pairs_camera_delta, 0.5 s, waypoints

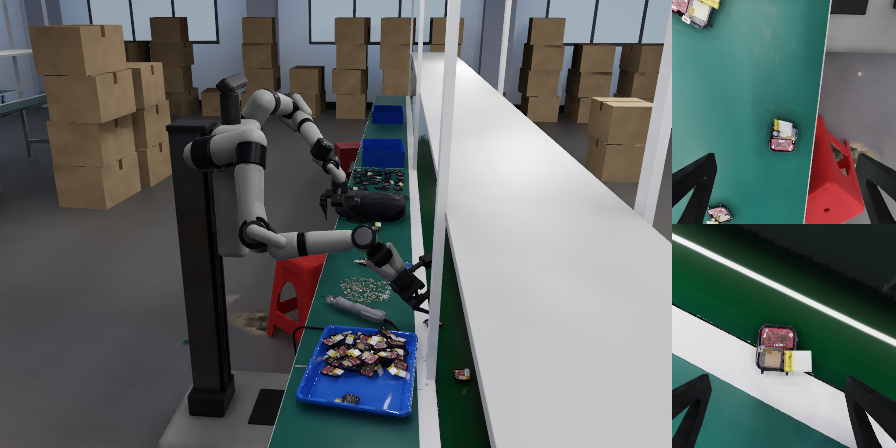R 235 215 1589, 59 67 46, 34 30 -89, 85. L 14 -25 2066, 0 93 36, -100 -3 8, 89. Camera 819, 0 -94 -34

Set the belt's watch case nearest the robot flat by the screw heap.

R: position x=+11 y=+5 z=+4 rotation rx=+0.6 ry=+1.3 rz=+1.0 grip=+1 | L: position x=+2 y=-1 z=-1
